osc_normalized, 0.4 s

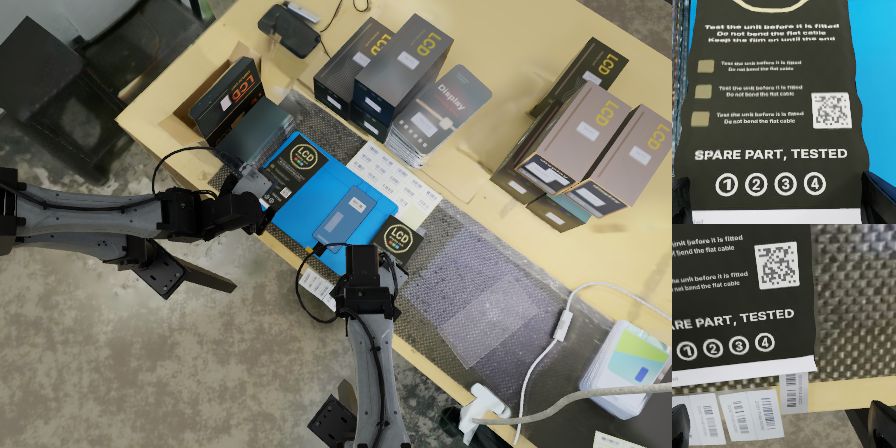R 232 -142 59, 13 -5 -99, -4 -100 4, 85. L 265 175 74, 66 1 -75, -3 -100 -4, 78. Camera 153 -111 924, 19 14 -97, 63 -78 1

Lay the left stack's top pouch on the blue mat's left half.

[-0.030, -0.036, -0.028, -0.003, -0.001, 0.006, -0.74, -0.009, 0.010, -0.258, -0.004, 0.003, -0.004, -0.50]
